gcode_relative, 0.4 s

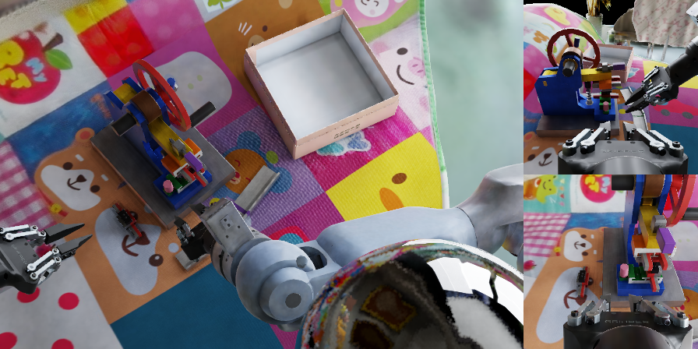R 419 53 79, 68 20 -71, 29 -96 0, 26. L 415 197 170, 24 -82 -53, -96 -28 0, 19. Camera 33 93 1113, 35 -15 -92, -40 -92 0

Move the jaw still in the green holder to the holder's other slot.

T1 G91 G1 X0.2 Y-28.0 Z3.3 A0.0 B0.2 C0.5 S26.1
T2 G91 G1 X0.0 Y0.0 Z0.0 A0.0 B0.0 C0.0 S19.1
